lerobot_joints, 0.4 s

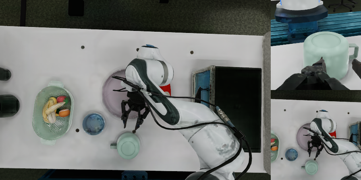R joints -46 71 54 -90 -29 73 -143, 357 28 103, -88 20 -43, 22 98 -1, 43. Camera 504 28 935, 4 -2 -100, 2 -100 3
{"j1.pos": -46.1, "j2.pos": 71.4, "j3.pos": 54.0, "j4.pos": -90.5, "j5.pos": -28.5, "j6.pos": 73.3, "j7.pos": -142.7, "grip.pos": 52}

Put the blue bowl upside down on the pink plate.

{"j1.pos": -46.3, "j2.pos": 76.7, "j3.pos": 54.6, "j4.pos": -89.4, "j5.pos": -21.4, "j6.pos": 79.2, "j7.pos": -138.2, "grip.pos": 53}
